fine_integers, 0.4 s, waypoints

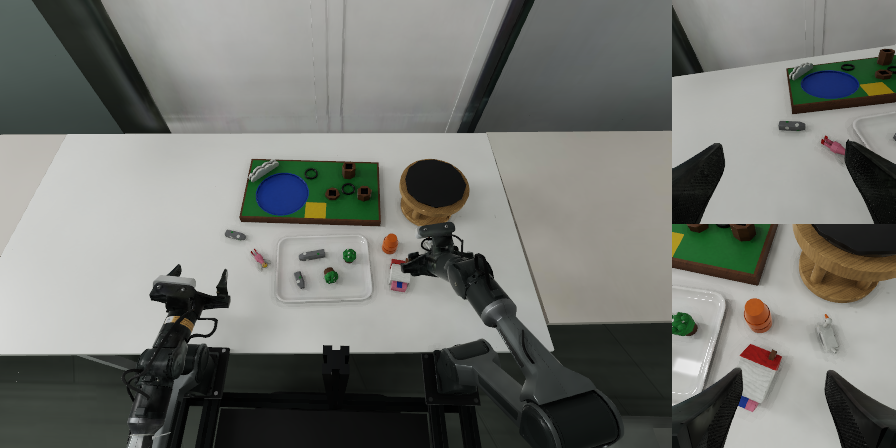R 235 -241 138, 56 11 -82, 18 -98 -1, 67. L 183 286 158, 95 -3 -33, -7 -99 -11, 100. Camera -137 -21 907, 52 0 -86, 0 -100 0
23540,-24091,13818,-29277,-2631,-9232,6707,18289,28635,15752,-25130,1840,-17957,9980

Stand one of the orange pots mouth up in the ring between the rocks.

32191,-17972,7851,-31001,-2941,-2624,6582,18289,28634,15752,-25130,1839,-17957,9980
